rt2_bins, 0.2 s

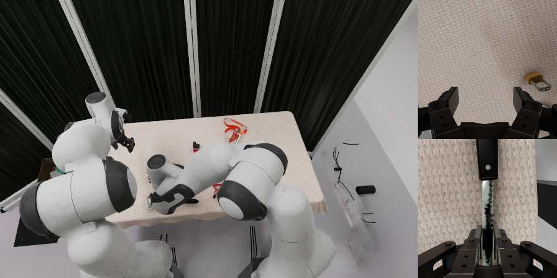R 313 207 35, -6 1 -100, -100 1 6, 11. L 489 401 200, -1 0 -100, -23 -97 0, 61. Camera -105 11 1156, 56 0 -83, 0 -100 0

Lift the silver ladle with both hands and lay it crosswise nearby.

0 128 128 128 128 128 128 254 128 128 128 128 128 128 72
